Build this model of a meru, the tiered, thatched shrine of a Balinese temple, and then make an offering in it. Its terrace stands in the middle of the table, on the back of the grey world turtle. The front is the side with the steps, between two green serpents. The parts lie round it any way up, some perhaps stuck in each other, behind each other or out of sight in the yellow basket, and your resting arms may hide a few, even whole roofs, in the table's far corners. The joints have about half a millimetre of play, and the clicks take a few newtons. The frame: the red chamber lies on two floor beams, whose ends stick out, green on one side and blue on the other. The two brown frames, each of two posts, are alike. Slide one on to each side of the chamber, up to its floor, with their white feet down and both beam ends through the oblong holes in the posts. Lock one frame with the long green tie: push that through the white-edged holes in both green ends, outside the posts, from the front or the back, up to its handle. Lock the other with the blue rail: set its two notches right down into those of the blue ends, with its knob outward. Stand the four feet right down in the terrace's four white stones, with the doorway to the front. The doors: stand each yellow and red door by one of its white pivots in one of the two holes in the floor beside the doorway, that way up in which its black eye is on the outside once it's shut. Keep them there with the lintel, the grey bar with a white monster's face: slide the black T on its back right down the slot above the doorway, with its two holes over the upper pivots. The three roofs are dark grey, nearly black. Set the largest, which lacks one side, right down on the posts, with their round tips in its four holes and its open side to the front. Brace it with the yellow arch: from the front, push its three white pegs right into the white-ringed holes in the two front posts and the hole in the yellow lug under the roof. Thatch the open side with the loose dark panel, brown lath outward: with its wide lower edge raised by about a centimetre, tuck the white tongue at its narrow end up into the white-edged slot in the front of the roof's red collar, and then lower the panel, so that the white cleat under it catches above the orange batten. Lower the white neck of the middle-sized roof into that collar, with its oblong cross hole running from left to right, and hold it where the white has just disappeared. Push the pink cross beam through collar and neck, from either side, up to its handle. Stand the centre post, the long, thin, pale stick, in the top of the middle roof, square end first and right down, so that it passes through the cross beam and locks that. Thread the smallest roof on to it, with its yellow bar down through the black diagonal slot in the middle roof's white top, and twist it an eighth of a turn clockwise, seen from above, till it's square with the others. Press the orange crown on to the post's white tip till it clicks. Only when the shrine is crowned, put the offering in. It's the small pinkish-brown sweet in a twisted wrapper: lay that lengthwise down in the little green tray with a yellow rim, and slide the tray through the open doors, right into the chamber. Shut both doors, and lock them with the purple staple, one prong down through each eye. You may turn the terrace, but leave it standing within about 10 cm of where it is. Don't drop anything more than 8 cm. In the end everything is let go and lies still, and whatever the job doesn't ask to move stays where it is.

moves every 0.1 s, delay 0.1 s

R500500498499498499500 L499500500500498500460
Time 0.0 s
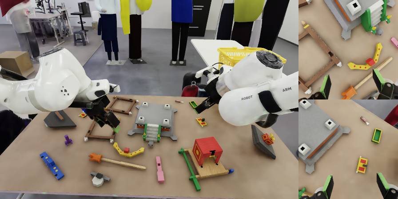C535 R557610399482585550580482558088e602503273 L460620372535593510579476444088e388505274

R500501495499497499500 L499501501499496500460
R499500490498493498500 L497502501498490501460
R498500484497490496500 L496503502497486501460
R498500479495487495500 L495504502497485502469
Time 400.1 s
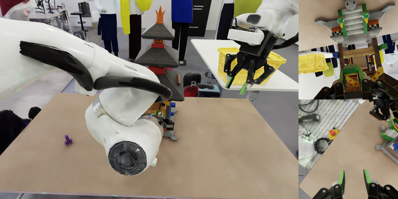C535 R563567365471593475436501577042e620505268 L504602375519546587402500521030e406504279

L497506511502497500490
L498501510502497499490
L498502507502498499490
L499503506502498500490
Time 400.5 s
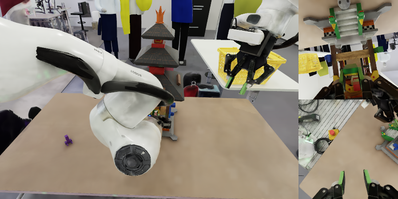C535 R563567365471593475436501577042e620505268 L502604378515544589401500516030e408505282

L498501507503498500490
L498501507502498499490
L499501506502498499490
L500501504
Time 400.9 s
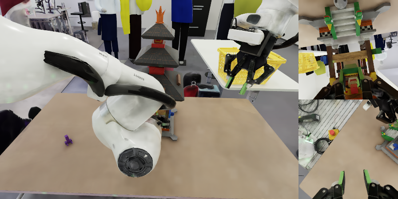C535 R563567365471593475436501577042e620505268 L500605381512542590401500513030e409505284

L502500502
L502499500
L502499501
hold
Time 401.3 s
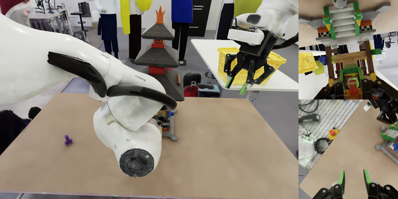C535 R563567365471593475436501577042e620505268 L501605381512541590401500513030e410505284

hold
hold
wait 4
L500500504
L501500509
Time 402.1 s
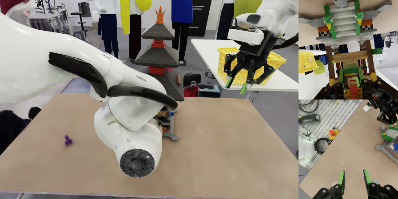C535 R563567365471593475436501577042e620505268 L501605381512541590401500513030e410505285

L502502516
L503503518
L502503515
L502501511
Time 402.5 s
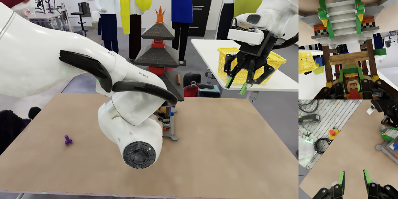C535 R563567365471593475436501577042e620505268 L502606388511541591401500513030e412506289

L502500509
L502501509
L501502508
L501501504
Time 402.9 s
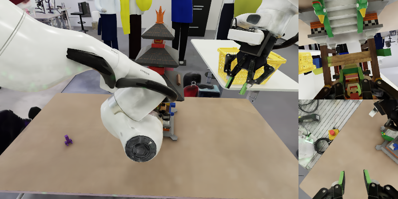C535 R563567365471593475436501577042e620505268 L502606391512541591401500513030e413506291

L501501503
L501502505
L501503506
L500502504
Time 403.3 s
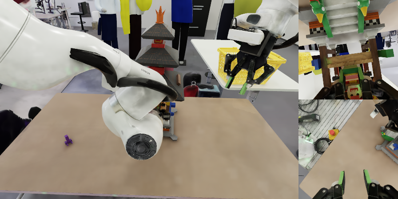C535 R563567365471593475436501577042e620505268 L502607393512541591401500513030e414506293

L500502501
L500501499
hold
hold
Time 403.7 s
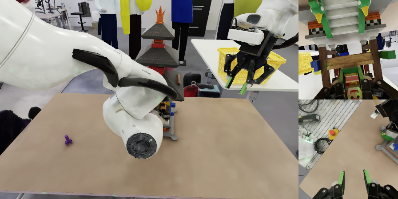C535 R563567365471593475436501577042e620505268 L503607394512541591401500513030e414507294

hold
L500501499500500500514
L500501500500500500510
L500501500500500500510
hold
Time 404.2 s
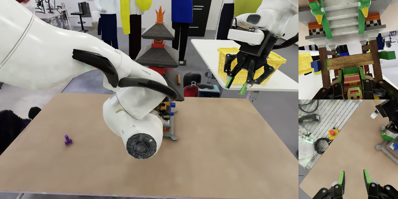C535 R563567365471593475436501577042e620505268 L503607393512541590401500513040e414507294

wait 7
L500499498
L499497495
L498495490
L497493486
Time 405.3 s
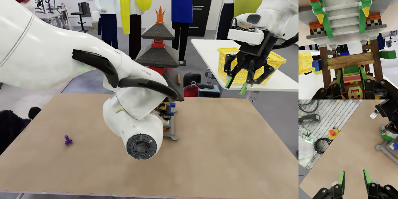C535 R563567365471593475436501577042e620505268 L503606392512540591401500513040e414506293

L497494487
L497495490
L497498495499500500460
L499499497499500500460
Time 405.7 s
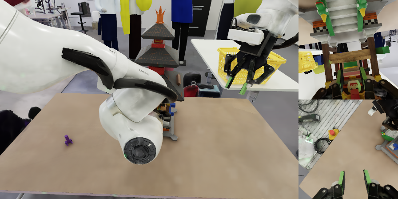C535 R563567365471593475436501577042e620505268 L502604388512540591401500513038e412506289

L499500499500500500462
L499500500500500501473
L499500499500500501482
L499500499500500500492
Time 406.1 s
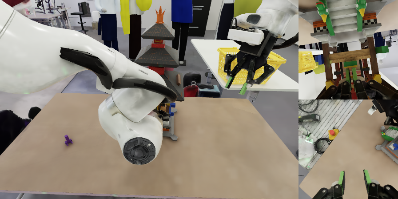C535 R563567365471593475436501577042e620505268 L502604388512541591401500514000e412506289

hold
hold
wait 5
L500501501503500500500
L500503501505500499500
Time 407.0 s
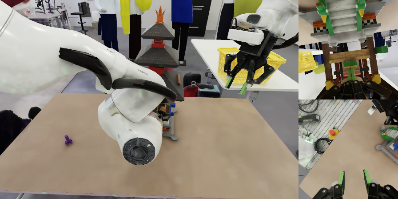C535 R563567365471593475436501577042e620505268 L502604388512540591401500513000e412506289

L502506502511500498500
L502507503514500498500
L503506506510500498500
L503504509504500499500
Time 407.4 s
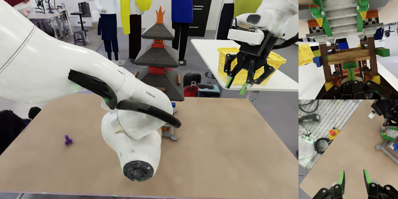C535 R563567365471593475436501577042e620505268 L502607389513525596401500513000e415507293

L503498514
L503500514
L503502514
L504501516
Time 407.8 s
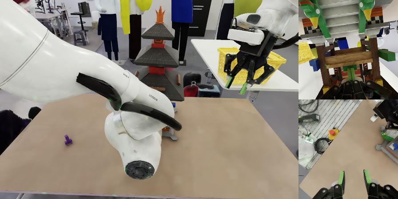C535 R563567365471593475436501577042e620505268 L502606394512524596401500513000e417508296

L504501517
L504501515
L503501511
L503500509
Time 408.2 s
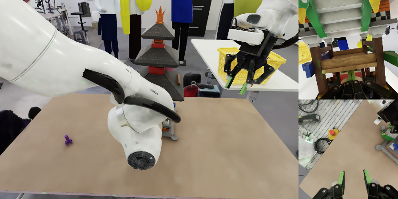C535 R563567365471593475436501577042e620505268 L503606400512524596401500513000e418509300

L503501508
L503501509
L503501506
L502501506
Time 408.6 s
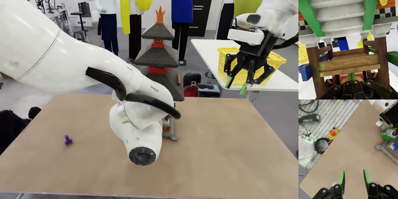C535 R563567365471593475436501577042e620505268 L504606402512524596401500513000e419509301

L502501507
L502501507
L502501505
L502501502
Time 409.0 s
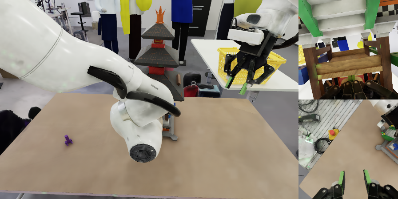C535 R563567365471593475436501577042e620505268 L504606404512524596401500513000e419510302

L502501501
L501501501
L501501501
L501501501
L501500501
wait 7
L500500498
L500500494
L498500486
L496499478
L494496473
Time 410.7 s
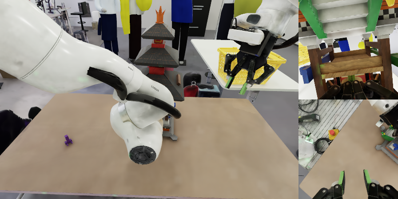C535 R563567365471593475436501577042e620505268 L504607400513525596401500514000e419509300

L495496474
L495498484
L495495487503500499540
L495491487506500499540
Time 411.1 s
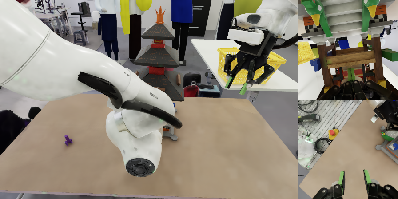C535 R563567365471593475436501577042e620505268 L503606394513524596401501513003e417508296

L497486487512500499540
L498484492516499498540
L498489498513499498540
L498494498509500499532
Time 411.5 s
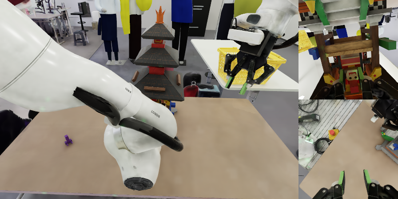C535 R563567365471593475436501577042e620505268 L503601390513505599401500513040e418508295

L498495498504500499523
L499497497502500500514
L499500498500500500505
L498499499
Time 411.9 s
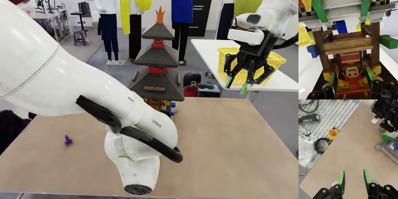C535 R563567365471593475436501577042e620505268 L503599390514502599401500514063e420508296

L498499499
L498499499
L498499499
hold
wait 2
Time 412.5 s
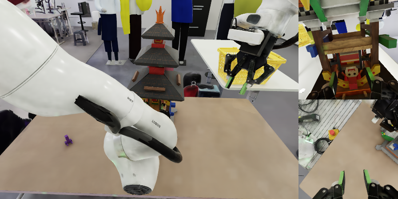C535 R563567365471593475436501577042e620505268 L502599390513502599401501513063e420508296

hold
L501500502
L501500506
L502500511
L504501515
L505502517
L505501516
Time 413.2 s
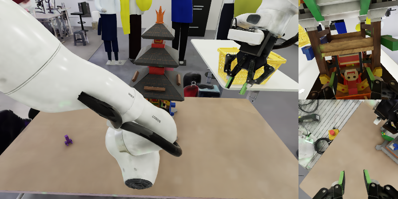C535 R563567365471593475436501577042e620505268 L503599395513502599401501513063e420509298

L503500511
L502500506
L502501501500500500473
L501501500500500500473
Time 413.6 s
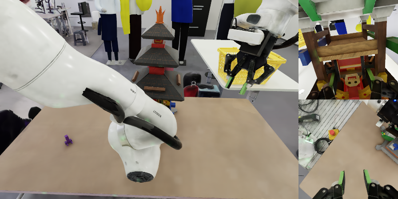C535 R563567365471593475436501577042e620505268 L503599398513502599401501513061e421510300

L501501499501500500475
L500500499501500500485
L500500500500500500485
L501500502500500500490
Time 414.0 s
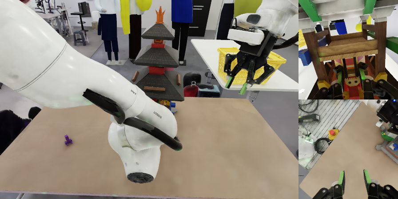C535 R563567365471593475436501577042e620505268 L503599398513502599401500513034e421510300

L501500504500500500484
L501500506500500500492
L502501507500500500492
L502501507
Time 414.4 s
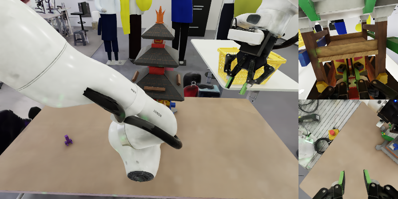C535 R563567365471593475436501577042e620505268 L503599399513502599401501513017e421510301

L502501507
L502500507
L502500506
L502501504
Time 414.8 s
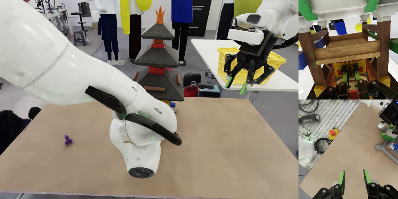C535 R563567365471593475436501577042e620505268 L503599401513502599401501513016e421510301

L501501500
L501501497
L499500488
L498500481
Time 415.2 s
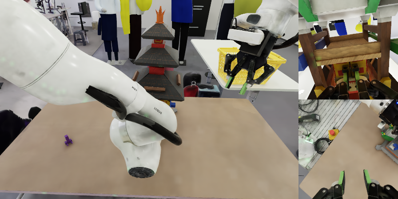C535 R563567365471593475436501577042e620505268 L504600400513502599401500513016e421510301

L497499484
L498499488
L498500491
L499500488
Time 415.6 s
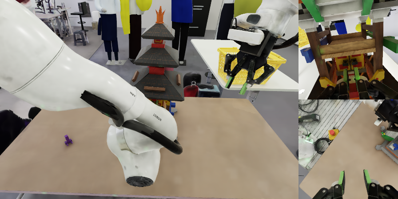C535 R563567365471593475436501577042e620505268 L503599394513502599401500513016e420509298

L498499490
L498499494
L498499494
L499500493
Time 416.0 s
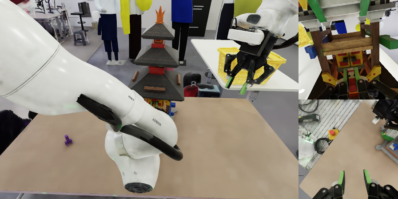C535 R563567365471593475436501577042e620505268 L502599391513502599401500513016e420508296

L499500492
L499500495
L500499497
hold
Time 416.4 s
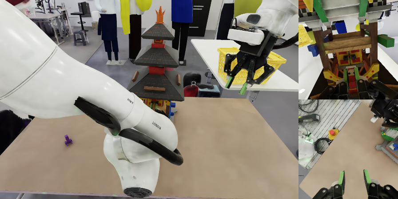C535 R563567365471593475436501577042e620505268 L502599389513502599401500513016e419508295

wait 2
L500499497
L499499495
L495499491499500499510
L492499489497499499510
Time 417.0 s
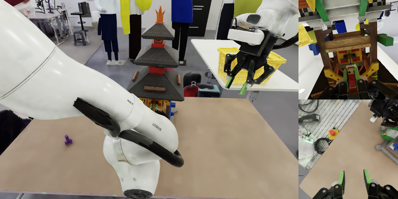C535 R563567365471593475436501577042e620505268 L502599387513502599401501513017e419508294

L484502490492497498508
L479504494489496496500
L474506497488496496500
L474507498488495496500
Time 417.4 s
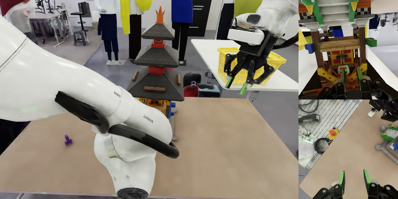C535 R563567365471593475436501577042e620505268 L494600384508515599401508507026e412506286

L473509498486495496500
L473508499486495496500
L471508499486495496500
L472508497486495497500
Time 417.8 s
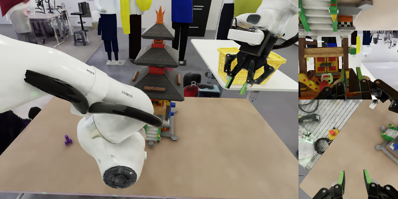C535 R563567365471593475436501577042e620505268 L482604383502534594401515497026e404504278

L473508497485495496500
L471507498485494496500
L471508498486495496500
L472509497486495496500
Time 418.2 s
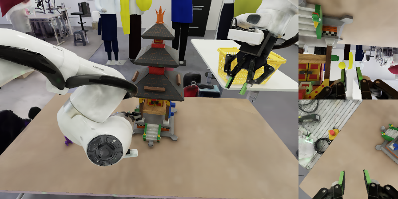C535 R563567365471593475436501577042e620505268 L470608382497553585403519485026e397505271

L472509497486495496500
L472508497485495496500
L474507497486495496500
L474507497486495496500
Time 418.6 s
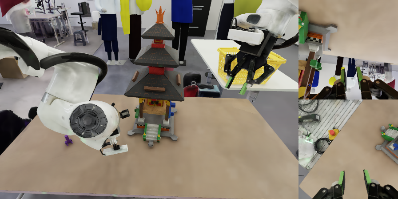C535 R563567365471593475436501577042e620505268 L459611381495569572406522473026e391505268

L474508497486496496500
L474508496486496496500
L472508496486495496500
L473507496485495496500
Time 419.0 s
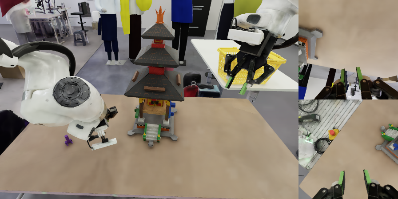C535 R563567365471593475436501577042e620505268 L448615380495582557410521462026e384507266

L473508497485495496500
L473507497485495495500
L474507496486495495500
L473507496486496495500
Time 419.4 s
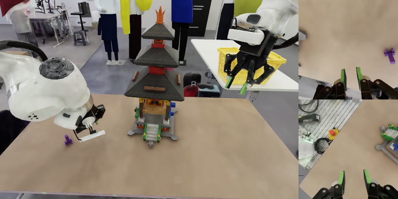C535 R563567365471593475436501577042e620505268 L436618378497592538415518450026e377508267

L473507497486496496500
L473507498485495496500
L475506498486495496500
L476506499487496496500
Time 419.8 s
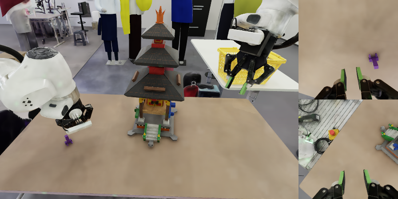C535 R563567365471593475436501577042e620505268 L425621376501598518421512440026e372509269

L477507499488496496500
L479505499489496496500
L484504500491497497500
L487503500493498498500
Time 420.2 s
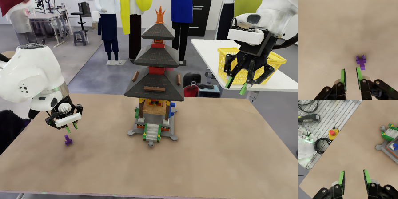C535 R563567365471593475436501577042e620505268 L416623375506600503425507434026e370509272

L489503500494498499500
L490503500495499499500
L492502500495499499500
L493502501496499499500
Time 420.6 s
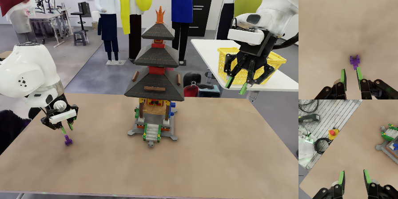C535 R563567365471593475436501577042e620505268 L412625375508600496427503432026e370509275

L495501501e497501506
L494501501497499499500e497501505
L493502500497499499500
L493501501497499500500
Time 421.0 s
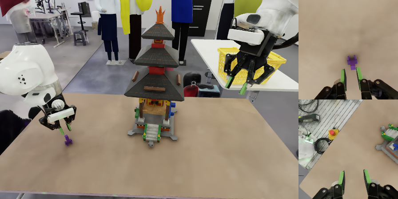C535 R563567365471593475436501577042e620505268 L410625375510599492428501431026e370509276

L497501501
hold
hold
hold
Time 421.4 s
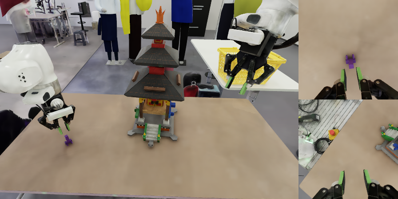C535 R563567365471593475436501577042e620505268 L409625375510599490428500431026e370509277

hold
L499504500
L500509499
L501514498
L502515499
